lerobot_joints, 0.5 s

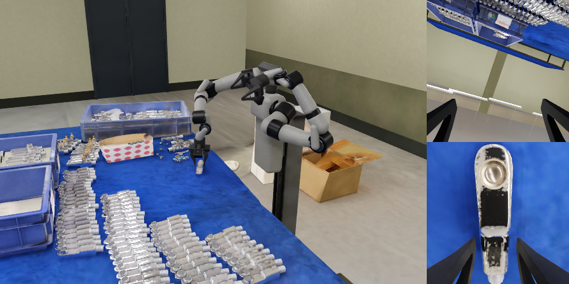R joints -74 15 -77 -92 79 77 5, 376 23 30, 0 0 -100, 92 -38 0, 42. L joints 31 78 126 -132 22 -45 -85, 277 255 431, 93 2 -36, -14 93 -32, 89. Camera 908 1703 787, -32 -88 -34, -94 34 0
{"right_j1.pos": -73.9, "right_j2.pos": 15.2, "right_j3.pos": -76.7, "right_j4.pos": -91.7, "right_j5.pos": 79.4, "right_j6.pos": 76.8, "right_j7.pos": 4.9, "right_grip.pos": 47, "left_j1.pos": 31.3, "left_j2.pos": 77.7, "left_j3.pos": 126.3, "left_j4.pos": -132.2, "left_j5.pos": 21.8, "left_j6.pos": -44.8, "left_j7.pos": -85.2, "left_grip.pos": 99}

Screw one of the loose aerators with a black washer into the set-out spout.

{"right_j1.pos": -86.2, "right_j2.pos": 21.3, "right_j3.pos": -80.1, "right_j4.pos": -93.7, "right_j5.pos": 56.6, "right_j6.pos": 71.9, "right_j7.pos": -29.4, "right_grip.pos": 47, "left_j1.pos": 31.3, "left_j2.pos": 77.7, "left_j3.pos": 126.3, "left_j4.pos": -132.2, "left_j5.pos": 21.8, "left_j6.pos": -44.8, "left_j7.pos": -85.2, "left_grip.pos": 99}
